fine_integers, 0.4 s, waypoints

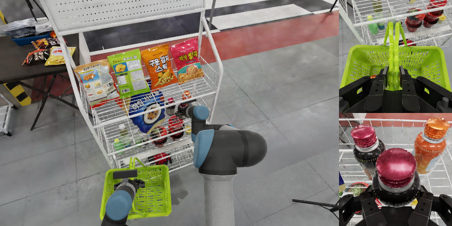R 881 -359 716, 70 3 -71, 3 -100 -1, 63. L 521 47 770, 56 -15 -81, -25 -97 1, 19. Camera 149 -1 1634, 62 -22 -76, -34 -94 0
88100,-35913,71578,-28871,-302,-11890,6280,52091,4696,76969,28872,-3574,9285,1924

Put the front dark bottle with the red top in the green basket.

78717,-26734,71778,-28298,-6332,-9577,2253,52083,4720,76941,28884,-3578,9273,28
